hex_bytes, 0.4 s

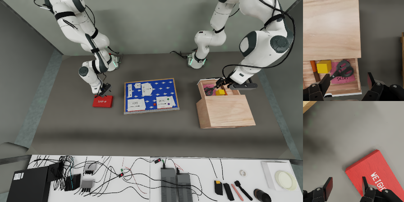R -470 904 406, 2 100 -2, -57 -1 -82, 58. L 469 659 329, 0 100 0, -100 0 1, 72. Camera 1054, -4 94 33, 100 4 0

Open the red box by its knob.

6469A38597CF84CE1B57C800800800800800800302
